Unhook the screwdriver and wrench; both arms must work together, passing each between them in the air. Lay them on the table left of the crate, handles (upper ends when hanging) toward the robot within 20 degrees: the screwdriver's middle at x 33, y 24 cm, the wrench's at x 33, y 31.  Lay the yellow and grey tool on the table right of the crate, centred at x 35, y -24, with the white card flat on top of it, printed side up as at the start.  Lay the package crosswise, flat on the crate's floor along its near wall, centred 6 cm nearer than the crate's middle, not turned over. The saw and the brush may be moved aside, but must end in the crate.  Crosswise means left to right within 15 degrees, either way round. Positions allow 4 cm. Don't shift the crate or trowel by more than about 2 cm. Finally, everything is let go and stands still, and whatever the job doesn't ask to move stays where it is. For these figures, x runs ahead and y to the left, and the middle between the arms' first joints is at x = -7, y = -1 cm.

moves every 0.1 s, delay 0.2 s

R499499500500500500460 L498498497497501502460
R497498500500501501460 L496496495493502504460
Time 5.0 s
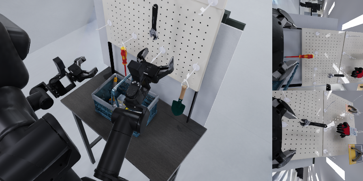C549 R532632418550462578583494444107e474675299 L454680458574481564565495424107e353676365

R496497501500501501461e515496493 L491493491490503507461e463490509
R494497501500500501481e520494491 L489492489487504509480e454486516
R494495502499500499493 L491490485487507511493
R492494502 L490489485486506510500
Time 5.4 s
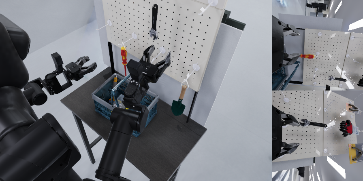C549 R531632418552464577582495443061e476675298 L452679455577498563563488423062e345674366

R492494502500501501500 L488488488487505510500
R492494502500502502500e511496498 L489489489487505510500e482491519
R491493502e514495497 L490490492487504510500e491495524
R490491502499500500500 L492491494487504510500
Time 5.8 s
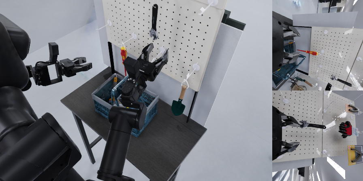C549 R528630419554465576581496441060e479674297 L447676448581527553558478422061e336670372

R490492502499501501500 L495491497487504509500
R490492502499502502500 L496491500488504509500
R489491502e507497504 L498491501488504509500
R488490502500502501500e510496503 L499492502487504508500
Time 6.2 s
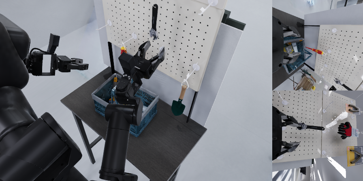C549 R525628419557468576580497440060e482673298 L445676445578550539557471423061e342672383

R489491503499502501500 L499492503486503508500e530499543
R487491503499501502500 L499492504486503508500e508487551
R489491502 L496498502486505510500e487474557
R489491502500501502500e506497506 L497499501485505511500
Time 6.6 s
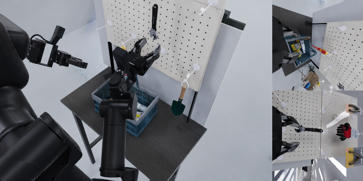C549 R521625420559470575578497437060e483672299 L444675443573563525557463427061e350671396

R491492502e509496506 L495501500486505512500
R490491502500501500500 L496501498486505511500
R492494502499502501500 L496501499486504511500e489462541
R492494502 L497500499487504511500e493462538
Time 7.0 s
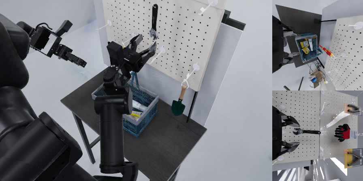C549 R518623421561472574577499436060e484671302 L443674442565576503557454432061e345660415

R495494501e509496502 L496500502493503507500
R496495500e511495502 L497500501493503507500
R495495501500501500500 L497500496488504509500
R494496501 L497499498486504510500
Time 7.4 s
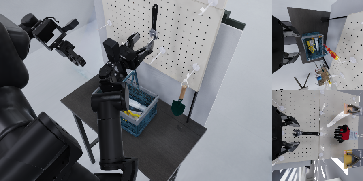C549 R516621421562473573576499435060e485671304 L442674440555582487559450436061e345648427

R494495501 L497499499486504510500e510469525
R496495500500501501500e508496503 L498499500490503508500e507471521
R496496501e510495503 L497499503494502507500
R497496501 L499499502497501503500
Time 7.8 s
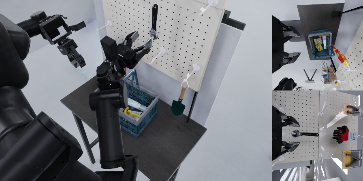C549 R514620421564475572575500434060e486670305 L441674438543584468562446443061e348640434

R498499500
hold
hold
R508496509
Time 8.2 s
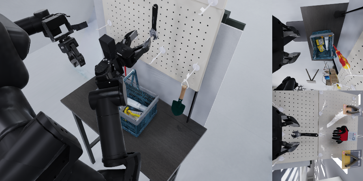C549 R514619422564475573575500434060e488669307 L441674439540585465563447444061e349637437

R515492518
R513492513
R512493511
R512495513e513490510
R512494512e515489510
